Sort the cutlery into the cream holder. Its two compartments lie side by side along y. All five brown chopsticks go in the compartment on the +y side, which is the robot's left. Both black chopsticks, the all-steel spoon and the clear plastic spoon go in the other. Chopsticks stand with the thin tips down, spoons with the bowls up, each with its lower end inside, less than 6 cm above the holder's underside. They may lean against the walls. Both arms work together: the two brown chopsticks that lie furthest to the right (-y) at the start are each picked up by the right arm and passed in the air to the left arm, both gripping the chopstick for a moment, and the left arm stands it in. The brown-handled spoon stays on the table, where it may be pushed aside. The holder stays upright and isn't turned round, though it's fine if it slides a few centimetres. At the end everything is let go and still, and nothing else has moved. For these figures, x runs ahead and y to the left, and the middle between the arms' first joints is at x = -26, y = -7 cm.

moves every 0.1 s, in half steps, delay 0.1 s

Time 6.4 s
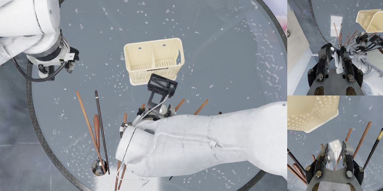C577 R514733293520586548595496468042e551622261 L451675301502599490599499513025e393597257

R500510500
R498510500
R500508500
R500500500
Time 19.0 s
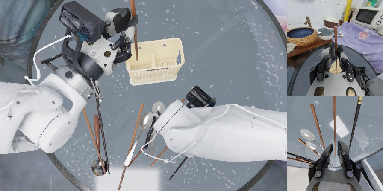C577 R524731271504600502578498437015e582626257 L492649324562511578579488439006e401585260

hold
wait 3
R498508498
R498516498
R500522498
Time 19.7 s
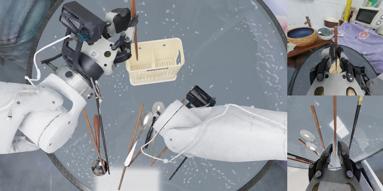C577 R524733272504600502578498438015e581626257 L492649324562511578578488439006e401585260

R500522496e482490507
R500518496e479484510
R504510502
R502508504
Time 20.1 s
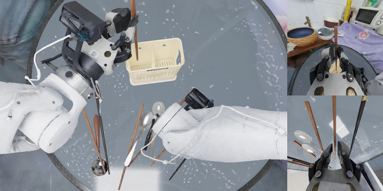C577 R524736271504600502578498438015e578626258 L492649324562511578578488439006e401585260

R500508502
R500508498e488488507
R500506496e486484507
R502502502500498500484
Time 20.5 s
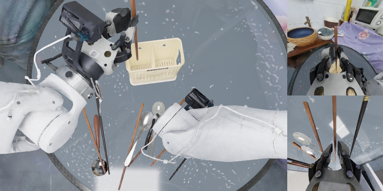C577 R524737271504600502578498438011e577625259 L492649324562511578578488439006e401585260

R502502500500500500484
R502500500500500500494
R502500500500500500495e490486505
R502488498500500500495e492476507
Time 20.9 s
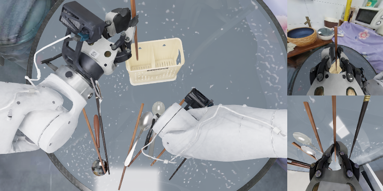C577 R524737271504600502578499437005e577623259 L492649324562511578578488439006e401585260

R502476498500500498495
R498458502512488503496
R498446506525478506496
R498440506527476508496 L498524500
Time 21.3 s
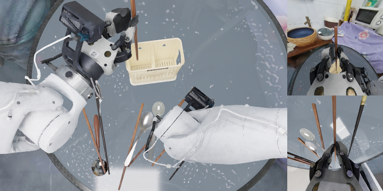C577 R524730272501599511583505444005e578617260 L492649324562511578578488439006e401586261

R499440510527476508496 L498548500
R497444512525478506496 L498570498
R495450512522480504496 L500576498
R495460512518484505496 L498568498500500500495e507560516
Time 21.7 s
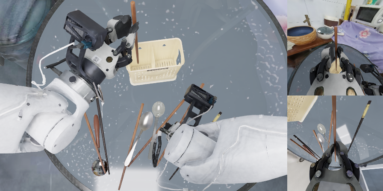C577 R523718277492595531590519462005e585609258 L492662324562511577578488439006e404595264

R495460514516484505496e525484490 L498566500e505562510
R495456518518484505496e527484488 L496570502
R491458517518486505496 L498568500
R489452521521484507496 L500568498
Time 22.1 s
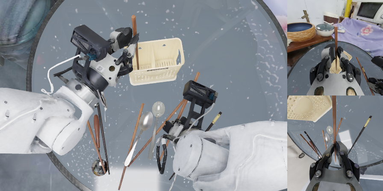C577 R521711280486590540593526474005e588605257 L492674324562510578578488439006e406605266

R490448525523480506496 L498572500
R493460519516486505496 L498556498e506550500
R491458521518484505496 L498544498e500542496
R486446531525478506496 L496540502
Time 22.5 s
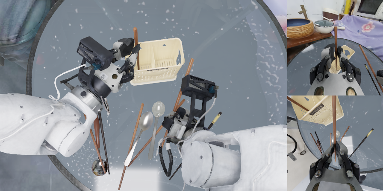C577 R518702286476583551594533491005e591601255 L492685324563510577578488439006e409613267

R493464521516486505496e519488489 L498528502
R494464523516488505496e521492488 L500512500
R484452529523480506496 L500508500
R483442539529476508496 L500506500500500500514
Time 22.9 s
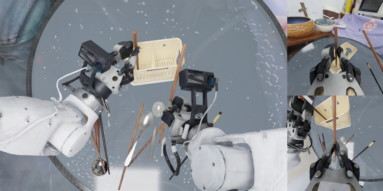C577 R515693293465572559592537509005e594597252 L492689324562511578578488439006e410617267

R485444541528478506496 L500502500500500500511
R487448541528478506496 L500498500500500500507
R485448543528478506496e517490487
R489454545528478506496e517496489 L493488490
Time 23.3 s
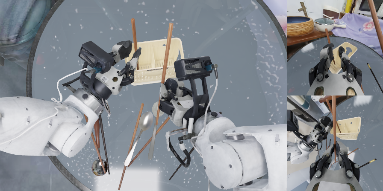C577 R509680303448554566585537537005e596592250 L492689323562511577578487439015e409616266

R487456545529478508496 L487480483498500502500
R491464543526480506496 L476462476496502504500
R491468539525480506496 L474446472494504506500
R494480526516488503496 L481456481496502504500
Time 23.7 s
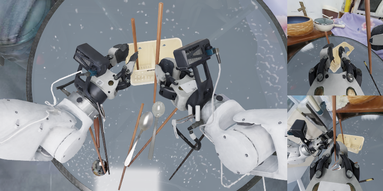C577 R506671312435539566576533556005e597592249 L488682318564515576577487438015e403609264

R496488522516490501496 L487450489496502504500e458458477
R490484523520484505496 L489440489494504506500e452446467
R494488525518486505496e502518504 L490426495496502502500
R496492524516486503496e502520504 L494426496496502502521
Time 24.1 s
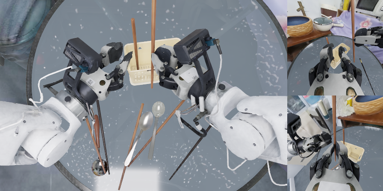C577 R504668316428530563570527566005e596593250 L487672316565519574576487436015e397599260

R494490525518484505496 L496426498496504504521
R494490526518486505496 L498428500496504504513
R496498522518486505496 L500428504496502504500e467458458
R495502518518486505496 L502430506496502504500e467468458
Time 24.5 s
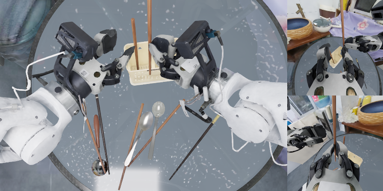C577 R501664321420518557560520577005e595597252 L487659315566526571575487435035e391589253

R497506516514488503496 L505432508498502502500
R499504510510492501496 L504450506
R499504510510494501496 L504460504498500500500
R498506506510492503496 L506468502496502502500
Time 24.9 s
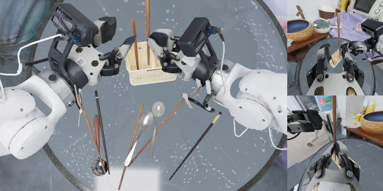C577 R500664324415510552553513584005e593600254 L488649316566529569574487434035e388583248

R498508506508492501496 L506468504
R500508506506494500496 L504474504498500500500
R500504504506496502496e502518502 L502480502496500502500
R500506504504496502496e502518500 L504480502
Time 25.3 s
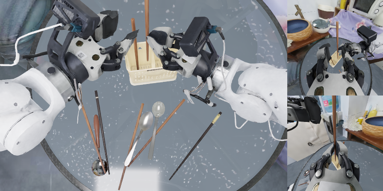C577 R500665325413507549549509586005e592603255 L489645316567531568574487434035e387581246

R500504504504498502496 L502480502
R500500506506498502496 L502484502498502500500e491502491
R498502504504496502496 L502484502
L500486504
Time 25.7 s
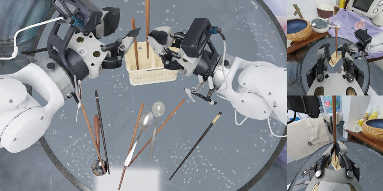C577 R500665326412505547547507588005e592605255 L490642317567532567573487433035e386580244

L500494502
hold
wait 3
L513504515
L524506526
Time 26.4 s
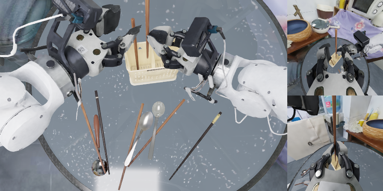C577 R500665326412505547547507588005e591606255 L491642319567532567573486433035e388580246

L528508528
L522508523
L517508517500500502495
L513508513500500502495
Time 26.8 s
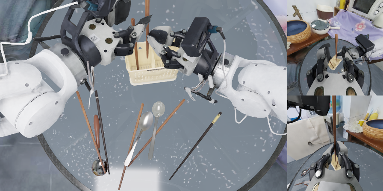C577 R500665326412505547547507588005e591606255 L495643323567532567573487433034e392580251

L511506511
L511506511
L511504509
L509504509500500500491
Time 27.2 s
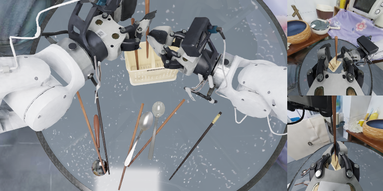C577 R500665326412505547547507588005e591606255 L498644325567532567573487433029e395580253

L509504509500500500491
L506504506500500500494
L504502500500500500476e496510502
L500502500500500500477e494510500
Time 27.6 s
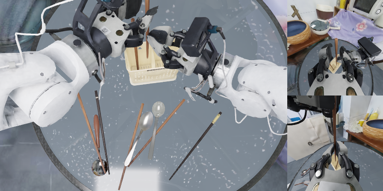C577 R500665326412505547547507588005e591606255 L499644326567532567573487433009e396581254

L498502500498500498489
L500502500498500500494
L500502500500500500494
L500502500500500500494
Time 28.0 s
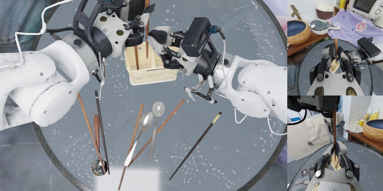C577 R500665326412505547547507588005e591606255 L499644326567532567573487433007e395581254

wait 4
R500500500500500500518
R500500500500500500518
R500500498500500500513
R502500498
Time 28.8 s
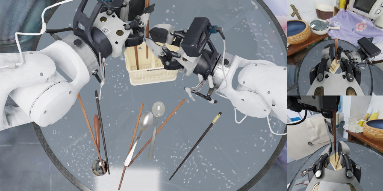C577 R499665326412505547547507588021e592605255 L499644326567532567573487433007e395581254

R516500493500504498500
R529502488498510494500
R549508479493516490500 L498522500
R562510470491518489500 L498544498
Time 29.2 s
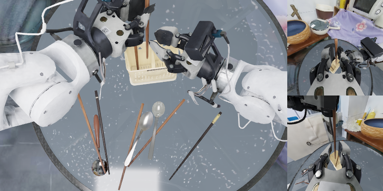C577 R505666323415509552553507585021e596603252 L499645326567532567573487433007e396582255

R546508477493514492500 L496542498
R543510481493514492500e542492469 L496550498
R552516476493516488500e547494463 L498564500
R550512476493516490500 L498572498e507548520
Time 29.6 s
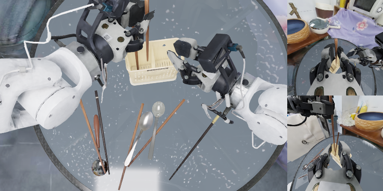C577 R516669318423517561563507577021e604600246 L499655326567531567573487433007e398587258

R546512477493514492500 L498570498e505552518
R550518476493514490500 L498570500
R549518481493514490500 L498568500
R549518479491514491500 L500570498
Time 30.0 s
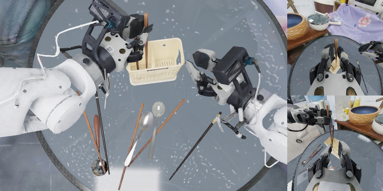C577 R527672313432526568572505570021e611598239 L498670326567532567573487433007e400597262

R553520478491516491500e535500459 L500574498
R541516483493512492500e530506466 L498560496e507546508
R541516481493510492500 L498546498e502540502
R551520478493514490500 L498540502
